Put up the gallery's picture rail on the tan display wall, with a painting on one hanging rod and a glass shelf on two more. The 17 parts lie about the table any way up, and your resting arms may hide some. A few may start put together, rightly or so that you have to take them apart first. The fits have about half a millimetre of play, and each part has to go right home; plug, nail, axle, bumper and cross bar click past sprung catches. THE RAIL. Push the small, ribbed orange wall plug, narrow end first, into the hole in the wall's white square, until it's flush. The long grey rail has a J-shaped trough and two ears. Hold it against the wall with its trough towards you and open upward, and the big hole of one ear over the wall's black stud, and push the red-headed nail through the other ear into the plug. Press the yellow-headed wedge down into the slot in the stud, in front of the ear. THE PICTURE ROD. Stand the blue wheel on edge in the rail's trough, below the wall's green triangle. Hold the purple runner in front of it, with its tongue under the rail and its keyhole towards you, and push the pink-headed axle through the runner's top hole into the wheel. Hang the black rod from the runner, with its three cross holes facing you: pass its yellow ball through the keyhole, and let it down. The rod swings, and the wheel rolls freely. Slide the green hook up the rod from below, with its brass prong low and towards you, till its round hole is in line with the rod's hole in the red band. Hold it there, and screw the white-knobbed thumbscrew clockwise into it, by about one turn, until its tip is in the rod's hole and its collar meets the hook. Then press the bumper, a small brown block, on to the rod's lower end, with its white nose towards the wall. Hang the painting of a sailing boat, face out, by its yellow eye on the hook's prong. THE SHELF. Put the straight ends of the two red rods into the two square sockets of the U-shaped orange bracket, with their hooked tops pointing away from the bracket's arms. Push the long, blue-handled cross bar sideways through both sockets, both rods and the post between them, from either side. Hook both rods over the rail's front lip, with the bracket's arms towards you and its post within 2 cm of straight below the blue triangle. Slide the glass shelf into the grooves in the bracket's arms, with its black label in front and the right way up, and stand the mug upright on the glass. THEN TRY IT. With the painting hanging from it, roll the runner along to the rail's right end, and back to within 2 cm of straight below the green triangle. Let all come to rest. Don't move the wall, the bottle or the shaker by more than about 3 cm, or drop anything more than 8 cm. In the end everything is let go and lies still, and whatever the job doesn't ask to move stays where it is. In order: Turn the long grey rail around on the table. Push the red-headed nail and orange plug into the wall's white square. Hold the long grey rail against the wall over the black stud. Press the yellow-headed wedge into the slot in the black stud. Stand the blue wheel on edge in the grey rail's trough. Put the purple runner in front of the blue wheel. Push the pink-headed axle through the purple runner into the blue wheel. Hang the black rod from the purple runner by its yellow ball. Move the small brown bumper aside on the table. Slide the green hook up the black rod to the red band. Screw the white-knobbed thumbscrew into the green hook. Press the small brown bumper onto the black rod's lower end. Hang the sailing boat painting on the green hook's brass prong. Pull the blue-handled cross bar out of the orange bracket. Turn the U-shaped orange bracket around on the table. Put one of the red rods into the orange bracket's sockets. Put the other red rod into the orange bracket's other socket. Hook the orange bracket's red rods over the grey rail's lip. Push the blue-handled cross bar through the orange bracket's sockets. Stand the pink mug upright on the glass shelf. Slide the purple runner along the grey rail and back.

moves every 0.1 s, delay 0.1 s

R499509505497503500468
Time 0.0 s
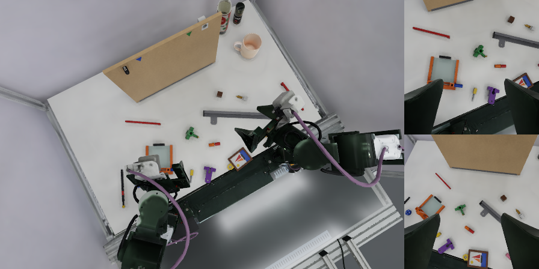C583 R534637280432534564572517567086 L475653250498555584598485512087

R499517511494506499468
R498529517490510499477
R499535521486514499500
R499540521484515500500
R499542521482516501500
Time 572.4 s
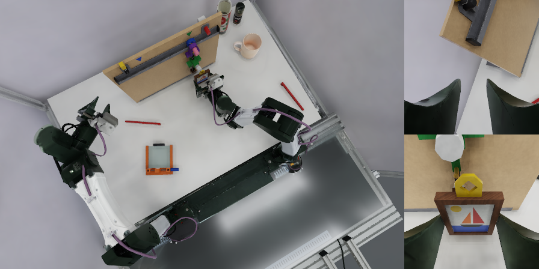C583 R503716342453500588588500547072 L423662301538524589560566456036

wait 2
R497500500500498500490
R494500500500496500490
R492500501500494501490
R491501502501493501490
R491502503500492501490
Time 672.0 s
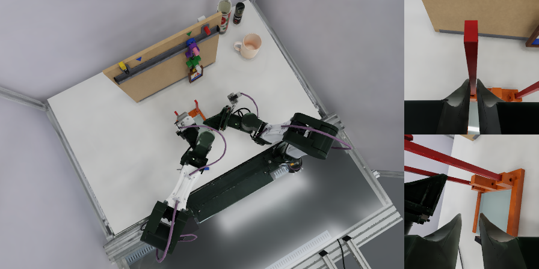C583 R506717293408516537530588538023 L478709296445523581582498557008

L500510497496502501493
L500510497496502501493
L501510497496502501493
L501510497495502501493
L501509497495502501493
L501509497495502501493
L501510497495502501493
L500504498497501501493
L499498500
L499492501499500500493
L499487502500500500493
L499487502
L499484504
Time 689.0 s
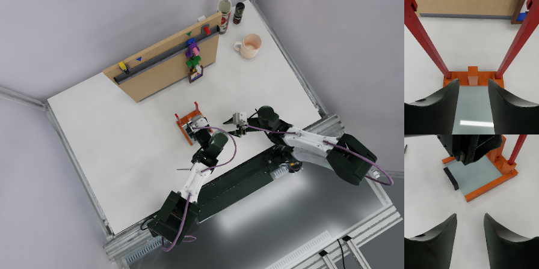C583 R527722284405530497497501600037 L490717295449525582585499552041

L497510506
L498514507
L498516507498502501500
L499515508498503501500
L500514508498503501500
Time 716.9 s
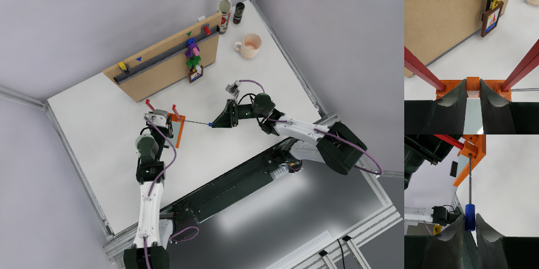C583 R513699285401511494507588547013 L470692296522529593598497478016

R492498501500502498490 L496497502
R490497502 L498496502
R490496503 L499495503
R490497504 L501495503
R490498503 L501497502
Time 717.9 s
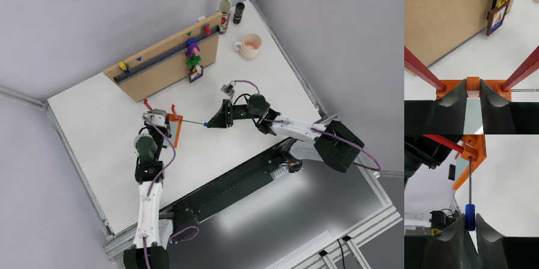C583 R508699286401513496509588547013 L468692297520530593598499480016

R497499501 L502497501
R497499501 L501498501
R497499501 L501498501
R498499501 L501498501
L501498501
hold
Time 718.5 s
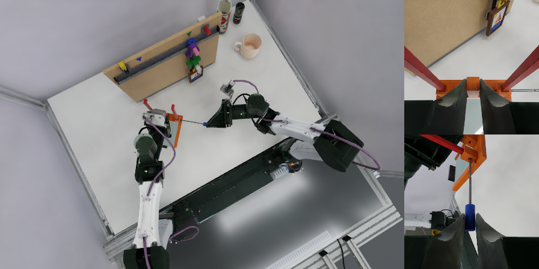C583 R508699286401513496509588547013 L468692297520530593598499480016

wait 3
R498500500
R495500501
R492501502
R489501502
R488501502
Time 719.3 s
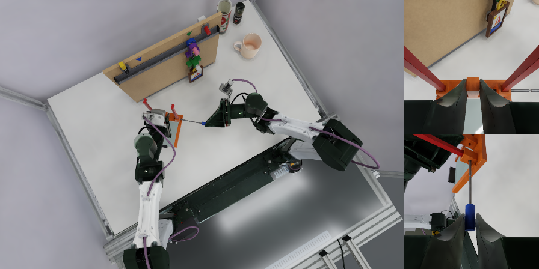C583 R505699287401513496510588547013 L468692297520529594598499480016

R488501502
R489501503
R490501503
R491501503
R491501503
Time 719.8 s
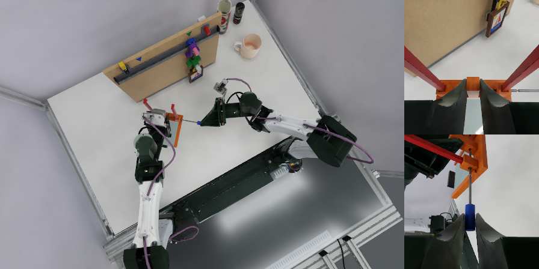C583 R501699287401513495509587548013 L468692297520529594598498480016

R491501502
R491501502
R492501502
R493501502
R493501502
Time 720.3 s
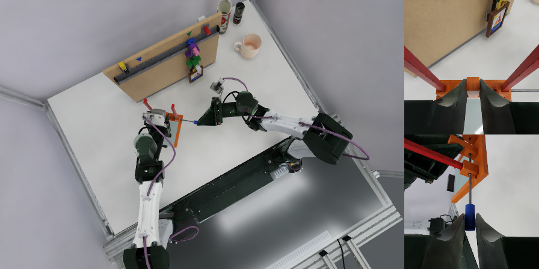C583 R498699288401513495510587548013 L468692297520529594598499480016

R494501502
R496501502
R498501501
R498501501
R498501501
R498501501
R499501501
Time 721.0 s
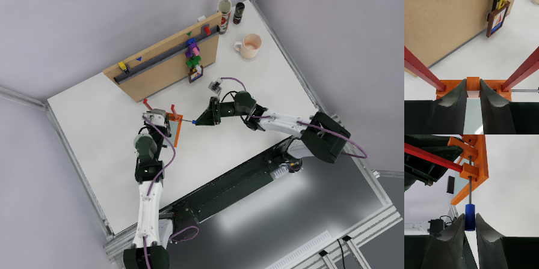C583 R497699288401513495509587548013 L468692297520529594598499480016

hold
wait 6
R497500502
R495500502
R491501502499500500490 L502500499
R489500503 L502499499
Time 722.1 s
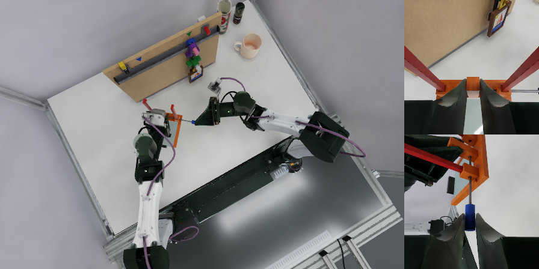C583 R496699288401513495509588547013 L468692297519530594598499480016

R488500504499499499490 L502499500
R489499503 L502498500
R489499503 L502498500
R491500503
R492500502
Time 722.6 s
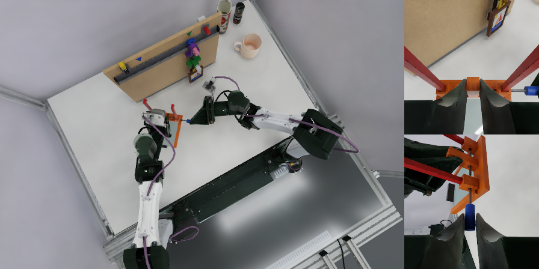C583 R490699289401513495509588546013 L468692297520530593598498480016

R493501502
R494501502
R494501502
R494501501
R495501501
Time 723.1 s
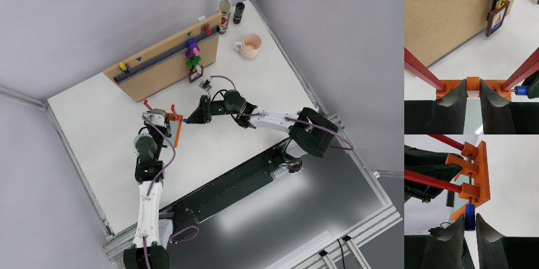C583 R487699290401513495509588546013 L468692297520530593598498480016

R494501501
R494501501
R494501501
R495501501
R496501501
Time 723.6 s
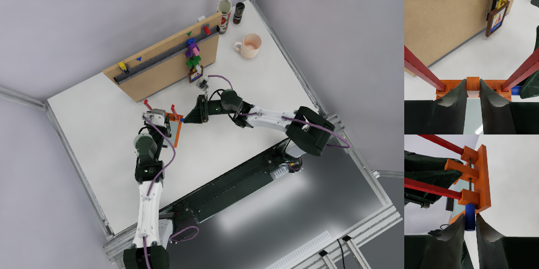C583 R485699291401513496509588546013 L468692297520529593598499480016

R497501501
R497501501
R498501501
hold
hold
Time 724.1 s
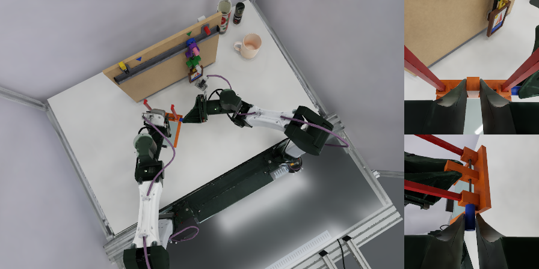C583 R484699291401513495509588546013 L468692297519530594598499480016

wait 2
R500501500500500500490
R501501500500500500518
R501501500500500500518
R501501500500500500516
R501496498 L497502500
R501496498 L497503500
R501496498 L497503500
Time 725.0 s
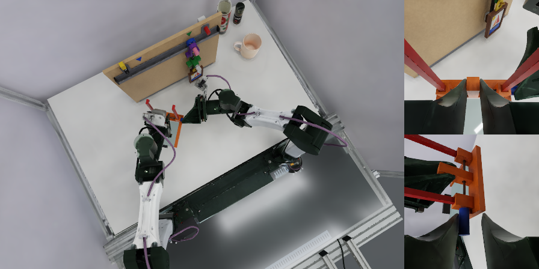C583 R484701291401514497511589545030 L469691297520529594598499479016

R501496498 L497503500
R501496498 L498503500
R501496498 L498503500
R510495498 L498502500
R519494499 L498503500
R527493499 L498502500
R532493499 L496503500
R534493501 L491503501500496502490
R534493501 L489503501500495502490
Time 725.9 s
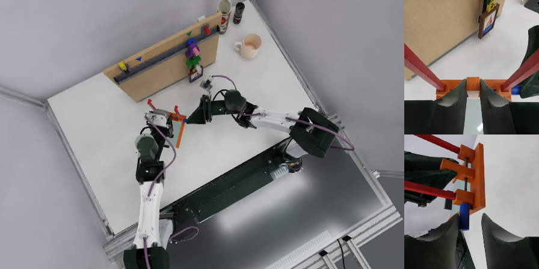C583 R491699291401513497511589545030 L472691297525528593597497475016

R521487509506501502500 L489504501499495502490
R508480517511504503500 L490505500499496502490
R496471525516505505500 L492506499498497502490
R489460530519507508500 L495507498498498501490
R488456531520507510500 L499507498
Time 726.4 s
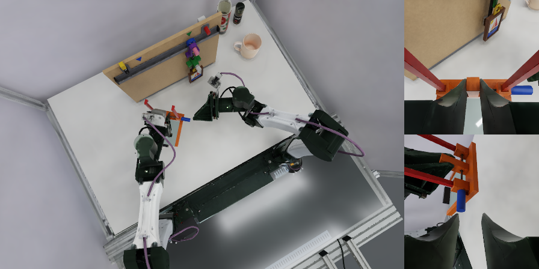C583 R494697295401514501513586550030 L469690297521527594598498479016

R488455533520509510500 L500507498
R489458534521509510500 L501507498
R490461532519509509500 L502507498
R489460535520509509500 L501507498
R488460536520510509500 L501506498
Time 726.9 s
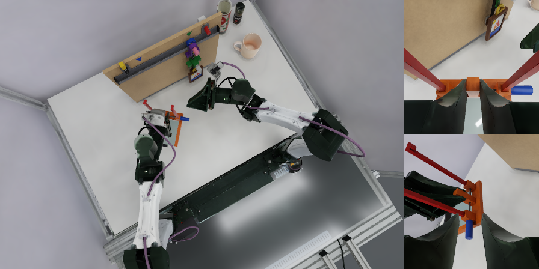C583 R489685307401503514512574566030 L469690297520527594598498480016

R489462533519509509500 L501506498
R489458535520509510500 L501506498
R489456536522510511500 L502506498
R490457533521509511500 L501506498
R490455533521509511500 L500506503498497500490
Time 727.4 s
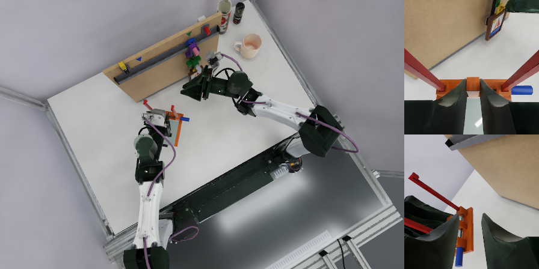C583 R484676318403494524515561578030 L469691297520527594598499480016

R491454532521509511500 L499505509498493500490
R494460526517507510500 L497504517498486500490
R499468517513505508500 L495504523498482499490
R502477509509503506500 L492499530499477498490
R503480506507502505500 L488491535501474498490
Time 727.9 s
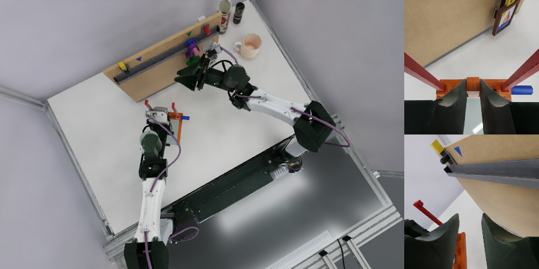C583 R481670325405486529518551584030 L468697300509533594600500491016

R502480505506501506500 L484486537503470498490
R502480504506501506500 L484487536503469498490
R502481504505501505500 L484490534502469498490
R501486502504500504500 L483492532501469498490
R501492501 L482493531501471498490
